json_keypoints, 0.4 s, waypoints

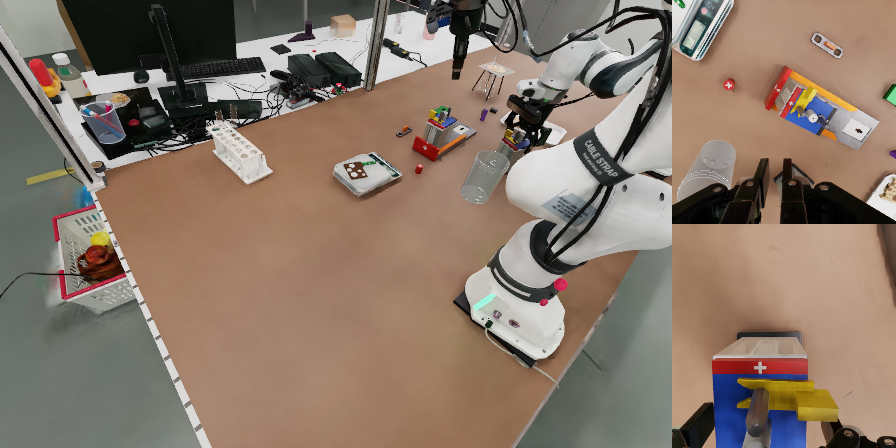R 275 -11 87, 2 0 -100, 97 -26 1, 88. L 466 219 312, -6 -23 -97, 58 -80 16, 16. Camera 4 1103 672, 47 -47 -75, -64 -76 8
{"right": {"points": [273.5, -11.4, 206.7, 222.9, 2.6, 85.9, 327.7, -25.3, 87.5]}, "left": {"points": [473.5, 247.5, 428.9, 476.6, 205.1, 315.2, 456.1, 233.5, 309.6]}}

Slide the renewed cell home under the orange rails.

{"right": {"points": [272.1, -11.7, 206.4, 239.3, -1.4, 86.4, 305.6, -19.7, 86.4]}, "left": {"points": [473.3, 247.6, 429.0, 476.6, 204.9, 315.5, 455.8, 233.7, 309.8]}}
